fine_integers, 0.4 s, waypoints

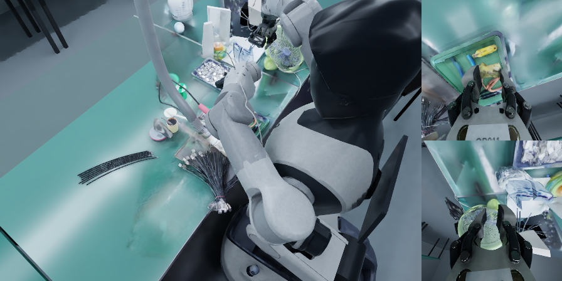R 415 -494 198, 0 0 -100, 100 -9 0, 20. L 382 -227 49, 16 -18 -97, -34 -93 12, 40. Camera 18 494 950, 33 -46 -83, -82 -57 -1
41496,-49359,19767,-23120,-21225,35,2048,38237,-22679,4897,29326,-5009,2882,4049

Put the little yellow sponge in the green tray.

41485,-49356,19755,-23120,-21224,54,1996,38186,-22476,3018,29188,-5358,2742,1636
